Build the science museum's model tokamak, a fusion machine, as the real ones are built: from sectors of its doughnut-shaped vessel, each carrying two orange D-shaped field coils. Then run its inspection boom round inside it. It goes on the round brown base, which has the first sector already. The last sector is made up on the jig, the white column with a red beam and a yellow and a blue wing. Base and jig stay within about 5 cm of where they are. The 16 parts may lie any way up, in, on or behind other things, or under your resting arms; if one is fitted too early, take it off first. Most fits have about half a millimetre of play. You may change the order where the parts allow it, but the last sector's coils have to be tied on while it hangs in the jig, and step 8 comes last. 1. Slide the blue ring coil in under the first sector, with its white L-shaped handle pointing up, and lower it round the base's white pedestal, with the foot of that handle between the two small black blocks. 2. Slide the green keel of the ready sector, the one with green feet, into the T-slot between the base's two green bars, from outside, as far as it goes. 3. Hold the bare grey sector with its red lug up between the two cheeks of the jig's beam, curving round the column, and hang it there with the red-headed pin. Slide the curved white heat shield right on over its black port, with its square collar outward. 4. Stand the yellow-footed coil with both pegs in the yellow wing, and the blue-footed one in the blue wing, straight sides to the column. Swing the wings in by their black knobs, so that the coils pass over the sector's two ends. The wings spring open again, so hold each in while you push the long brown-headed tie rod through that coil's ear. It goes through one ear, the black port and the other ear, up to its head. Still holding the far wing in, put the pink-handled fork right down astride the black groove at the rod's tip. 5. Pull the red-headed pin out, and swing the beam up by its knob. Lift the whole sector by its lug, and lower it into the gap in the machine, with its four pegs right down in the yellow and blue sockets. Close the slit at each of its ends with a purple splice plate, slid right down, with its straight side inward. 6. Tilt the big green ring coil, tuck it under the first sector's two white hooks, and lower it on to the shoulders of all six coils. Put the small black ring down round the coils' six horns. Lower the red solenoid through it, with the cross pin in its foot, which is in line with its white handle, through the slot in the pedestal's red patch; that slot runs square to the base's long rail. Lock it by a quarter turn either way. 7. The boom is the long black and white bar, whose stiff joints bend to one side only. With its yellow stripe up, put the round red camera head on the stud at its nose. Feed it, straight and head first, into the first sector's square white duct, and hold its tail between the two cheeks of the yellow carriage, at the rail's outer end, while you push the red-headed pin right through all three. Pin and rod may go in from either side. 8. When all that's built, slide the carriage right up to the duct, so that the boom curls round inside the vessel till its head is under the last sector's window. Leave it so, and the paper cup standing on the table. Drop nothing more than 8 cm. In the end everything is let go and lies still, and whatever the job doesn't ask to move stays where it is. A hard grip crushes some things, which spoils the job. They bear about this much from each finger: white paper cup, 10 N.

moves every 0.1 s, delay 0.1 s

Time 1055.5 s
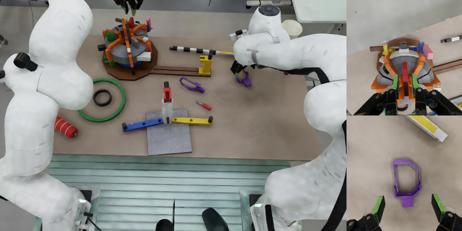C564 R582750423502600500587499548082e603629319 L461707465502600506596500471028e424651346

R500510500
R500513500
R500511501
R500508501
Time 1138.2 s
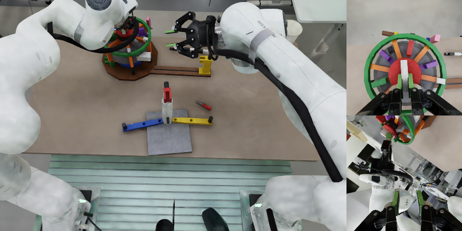C564 R499670400415546525510561422031e594622273 L455709446502587550600500496013e408625309

L500489499
L500489499
L500489499
L501488499
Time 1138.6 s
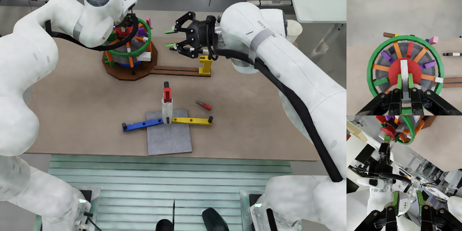C564 R499670400415546525510561422031e594622273 L455706446502586550600500496013e408625308

L501489499
L501489499
L500489499
L500489499
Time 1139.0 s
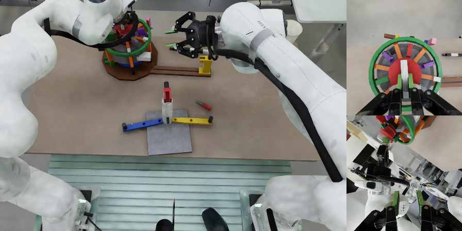C564 R499670400415546525510561422031e594622273 L455703446502586550600500496013e408625307

L500488499
L501488499
L501489499
L501489499
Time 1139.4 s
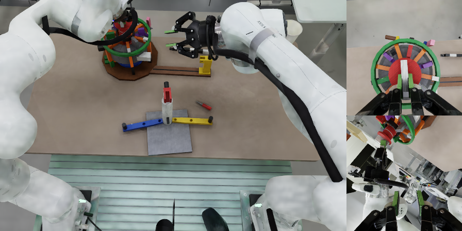C564 R499670400415546525510561422031e594622273 L455699446502587550600500496013e407625307

L500489499
L500489499
L500488499
L501488499
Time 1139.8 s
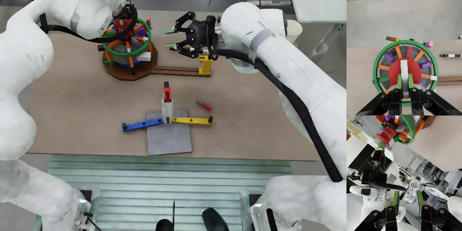C564 R499670400415546525510561422031e594622273 L455696446502587550600500496013e407624306

L501490499
L501489499
L500488499
L500488499
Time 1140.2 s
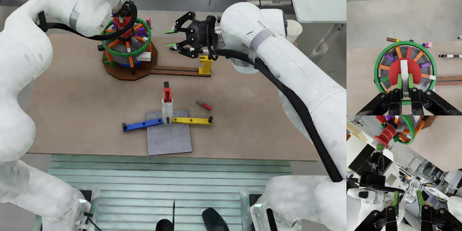C564 R499670400415546525510561422031e594622273 L455693447502587550600500496013e407624305

L500488498
L501489498
L501490499
L501489499
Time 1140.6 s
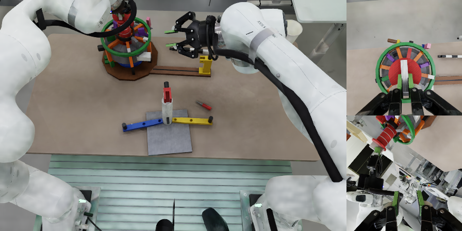C564 R499670400415546525510561422031e594622273 L455690446502586550600500496013e407624305

L501488499
L501489499
L500489498
L500489498
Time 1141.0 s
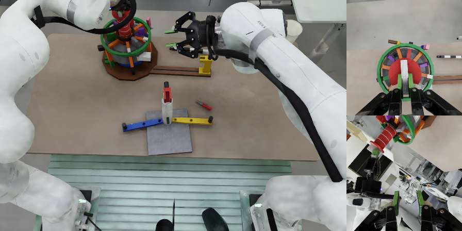C564 R499670400415546525510561422031e594622273 L455687447502587550600500496013e407624304

L501489498
L501488499
L501489499
L500489499
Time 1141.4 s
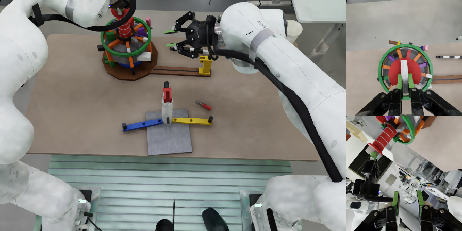C564 R499670400415546525510561422031e594622273 L455683446502586550600500496013e407624304

L500489498
L501489498
L501489498
L501489499
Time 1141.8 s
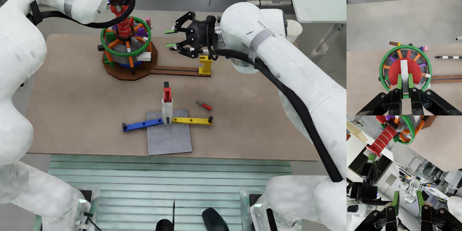C564 R499670400415546525510561422031e594622273 L455680446502586550600500496013e407624304

L501489499
L501489499
L501489498
L501489498
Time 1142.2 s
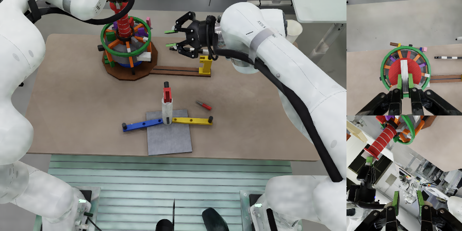C564 R499670400415546525510561422031e594622273 L455677447502586550600500496013e407624304

L501489498
L501493498
L501497498
L501498499
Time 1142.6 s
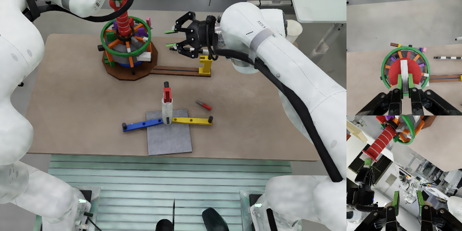C564 R499670400415546525510561422031e594622273 L455675446502587550600500496013e407624304

L501497499
L500497499
L500498499
hold
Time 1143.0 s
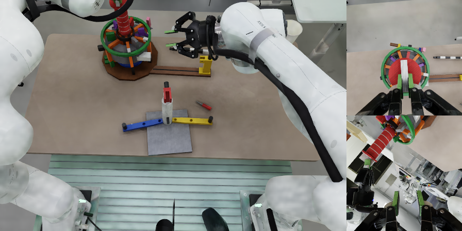C564 R499670400415546525510561422031e594622273 L455674446502587550600500496013e406624303

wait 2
L500501500502500500490
L500501499
L500504499
L500506499
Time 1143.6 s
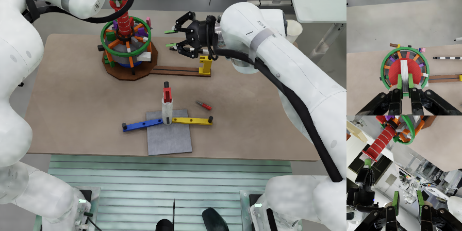C564 R499670400415546525510561422031e594622273 L456675446503586551600500495013e406624303

L500507501
L500508501
L499507501
L499507501
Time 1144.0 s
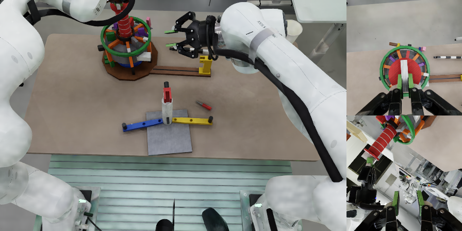C564 R499670400415546525510561422031e594622273 L456677446503586551600500495013e406624303

L500504501
L500502501
hold
hold
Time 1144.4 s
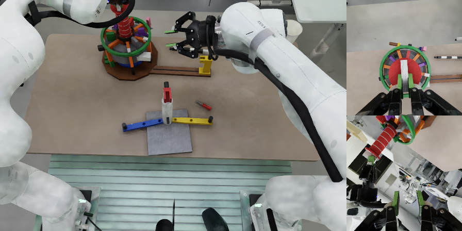C564 R499670400415546525510561422031e594622273 L456679446503586551600500495013e406624303

L500514501
L500527501501500500490
L500537501
L500534501
L499517501
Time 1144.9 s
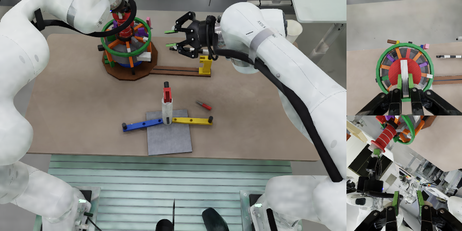C564 R499670400415546525510561422031e594622273 L456690446503586551600500495014e406624304

L500515501
L499516501
L499522501
L500513501
